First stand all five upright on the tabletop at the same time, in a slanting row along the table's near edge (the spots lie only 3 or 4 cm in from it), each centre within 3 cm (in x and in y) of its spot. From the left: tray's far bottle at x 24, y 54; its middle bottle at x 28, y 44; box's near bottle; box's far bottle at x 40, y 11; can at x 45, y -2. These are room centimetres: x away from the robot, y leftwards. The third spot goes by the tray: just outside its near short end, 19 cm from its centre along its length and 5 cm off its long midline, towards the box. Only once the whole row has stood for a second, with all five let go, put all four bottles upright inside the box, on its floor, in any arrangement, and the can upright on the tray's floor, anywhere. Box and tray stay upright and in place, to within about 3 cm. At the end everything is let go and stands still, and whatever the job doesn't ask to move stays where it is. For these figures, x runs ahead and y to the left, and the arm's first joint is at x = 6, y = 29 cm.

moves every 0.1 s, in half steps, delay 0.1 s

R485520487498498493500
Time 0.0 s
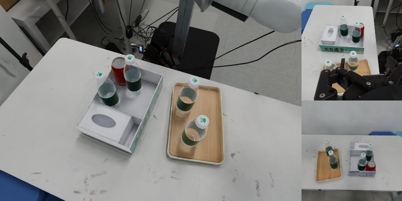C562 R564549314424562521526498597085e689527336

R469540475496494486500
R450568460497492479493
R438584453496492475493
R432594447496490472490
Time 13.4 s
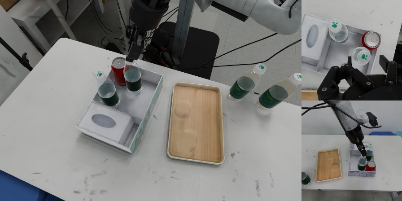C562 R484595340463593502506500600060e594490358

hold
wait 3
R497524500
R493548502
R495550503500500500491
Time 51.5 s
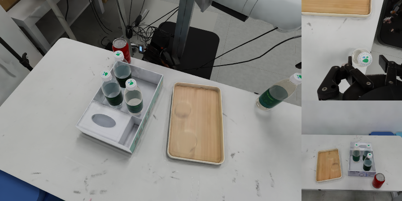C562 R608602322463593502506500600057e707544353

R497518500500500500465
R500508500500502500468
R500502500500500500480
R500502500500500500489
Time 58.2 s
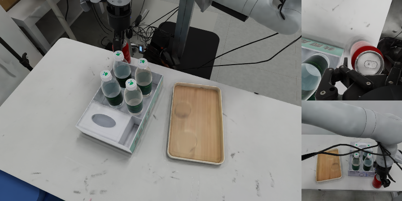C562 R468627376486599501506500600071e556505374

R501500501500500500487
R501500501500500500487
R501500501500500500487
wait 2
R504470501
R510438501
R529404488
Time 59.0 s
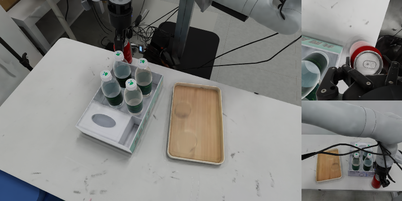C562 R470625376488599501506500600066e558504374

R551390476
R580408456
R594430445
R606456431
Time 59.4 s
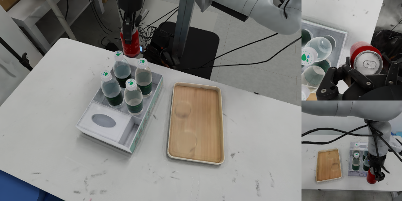C562 R483607370487599501507500600066e573496371

R605470424
R603484415
R600490412
R596494406
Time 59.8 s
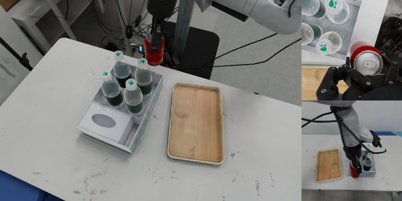C562 R505603355487599501507500600066e594490362

R595496408
R594504409
R594510409
R588530413
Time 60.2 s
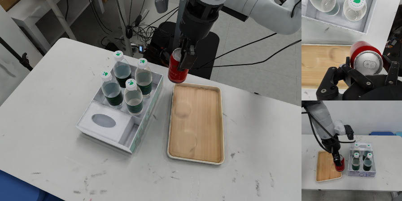C562 R525604336487599500507500600066e612490351

R584548417
R563572441
R542588462
R520576483
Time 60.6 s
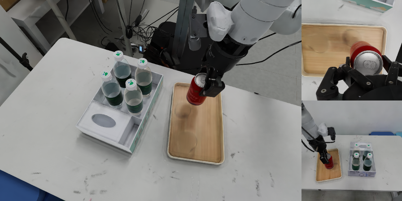C562 R539615321486599500506501600066e624493341

R510554495
R499530499
R500520500
R499510499500500500519
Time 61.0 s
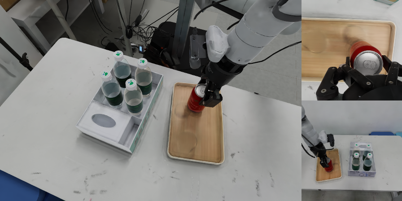C562 R541625320486599501506500600066e623494337

R500504497500500500519
R500500497500500500515
hold
hold
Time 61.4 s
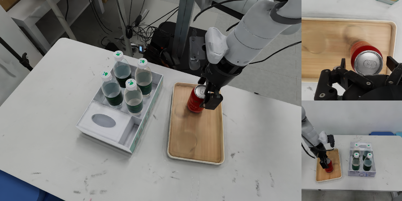C562 R541626320486599501507500600084e622494336

hold
R499470499
R499440499
R494400498
R496380499
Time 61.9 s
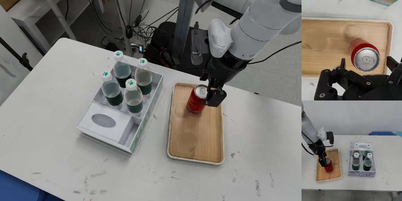C562 R542618320487599502506499600084e624494338

R493394499
R496418499
R499458499
R497486500
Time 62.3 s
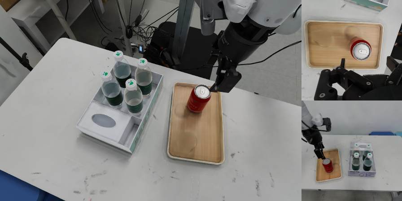C562 R541599319486599501506500600084e628492343

hold
hold
hold
hold
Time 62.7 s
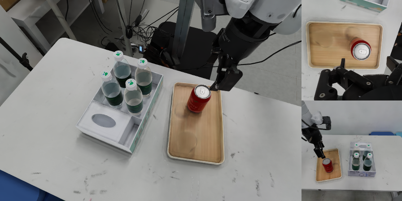C562 R541599319486599501506500600084e628492343

hold
hold
hold
hold
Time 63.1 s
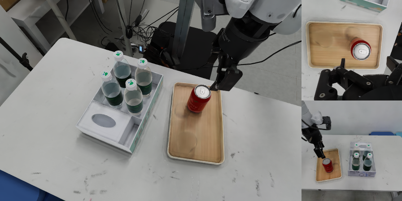C562 R541599319486599501506500600084e628492343

hold
hold
hold
hold
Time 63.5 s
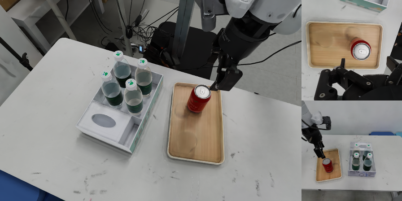C562 R541599319486599501506500600084e628492343

done
